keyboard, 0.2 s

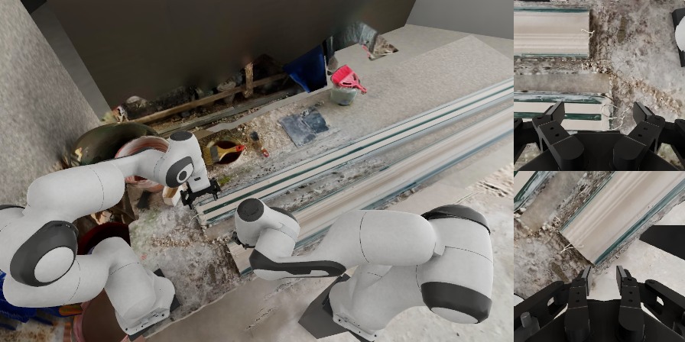R -15 997 323, -1 100 2, 97 1 -26, 32. L -201 994 494, 9 97 -22, -89 -2 -45, 85. Camera 1215, 0 84 54, 100 0 0

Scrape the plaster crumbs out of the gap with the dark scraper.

R> a20 f16 s10 q4 L> a8 f14 w13 k2 e1 l1
